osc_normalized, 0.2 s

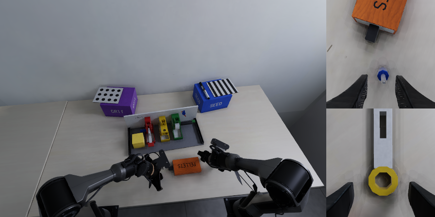R 219 -228 34, 29 -18 -94, -57 -82 -3, 66. L 163 49 75, 12 -33 -94, -94 -35 0, 35. Camera -77 17 874, 62 -1 -79, -6 -100 -3

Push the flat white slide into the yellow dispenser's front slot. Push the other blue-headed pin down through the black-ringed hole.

[0.011, -0.008, -0.037, 0.001, -0.002, -0.004, -0.33, 0.006, -0.010, -0.033, 0.000, 0.000, 0.000, 0.32]
